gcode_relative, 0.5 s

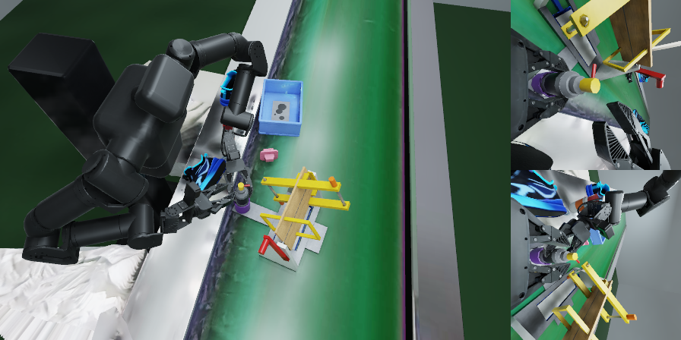R 223 -34 187, 52 77 -38, 83 -56 0, 39. L 253 5 75, 40 -74 -54, -88 -48 0, 53. Camera 441 -513 1197, -13 50 -86, 97 24 -1

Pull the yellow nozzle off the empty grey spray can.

T1 G91 G1 X3.9 Y6.5 Z-3.5 A0.0 B0.0 C0.0 S38.3
T2 G91 G1 X-0.1 Y0.2 Z-0.1 A0.1 B-0.1 C-0.1 S12.2
